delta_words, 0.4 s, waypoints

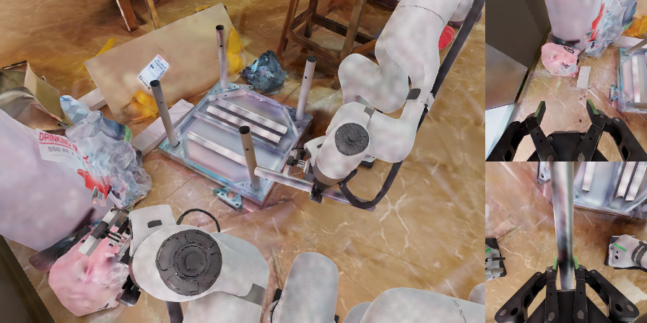R 227 798 415, 1 98 17, 33 -17 93, 32. L -210 612 146, -46 87 20, 40 0 92, 85. Camera 1024, 0 84 54, 100 0 0

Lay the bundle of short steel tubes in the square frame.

R right 16 up 20 away 71 tipnear 1 cw 6 tipright 3 close 32 L open 1
